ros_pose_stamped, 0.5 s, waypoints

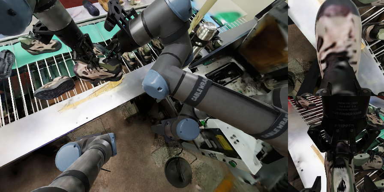R 377 61 425, 19 72 -67, 97 -25 0, 69. L 401 133 369, -6 -20 -98, 97 -25 -1, 34. Camera 65 -7 757, 30 -16 -94, -19 -98 10
right_pose: {position: {x: 0.3770, y: 0.0605, z: 0.4246}, orientation: {x: -0.723, y: -0.559, z: -0.321, w: 0.248}}
right_gripper: {position: 0.0693}
left_pose: {position: {x: 0.4006, y: 0.1330, z: 0.3687}, orientation: {x: 0.786, y: 0.609, z: -0.088, w: 0.061}}
left_gripper: {position: 0.0344}

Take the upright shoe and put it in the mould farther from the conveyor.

right_pose: {position: {x: 0.3847, y: 0.0760, z: 0.3985}, orientation: {x: -0.724, y: -0.559, z: -0.320, w: 0.248}}
right_gripper: {position: 0.0699}
left_pose: {position: {x: 0.4022, y: 0.1318, z: 0.3686}, orientation: {x: 0.787, y: 0.608, z: -0.087, w: 0.062}}
left_gripper: {position: 0.0000}
